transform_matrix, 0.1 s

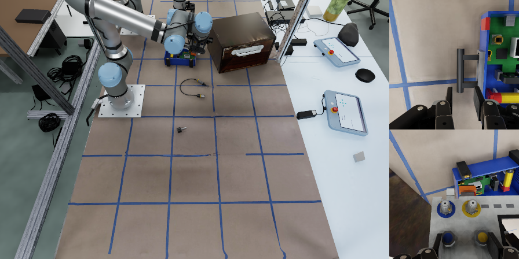R 462 -134 241, -5 63 -78, -96 17 20, 56. L 350 107 137, -1 -1 -100, -6 -100 1, 29. Camera 436 -1136 1006, 0 49 -87, 100 -1 0
right matrix: -0.263 -0.963 -0.051 0.462 -0.759 0.174 0.628 -0.134 -0.596 0.204 -0.777 0.241; gripper: 0.056
left matrix: 0.998 -0.064 -0.005 0.350 -0.064 -0.998 -0.006 0.107 -0.005 0.007 -1.000 0.137; gripper: 0.029

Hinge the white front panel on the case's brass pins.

right matrix: -0.093 -0.995 0.045 0.411 -0.618 0.093 0.781 -0.088 -0.781 0.045 -0.623 0.236; gripper: 0.016
left gripper: 0.028
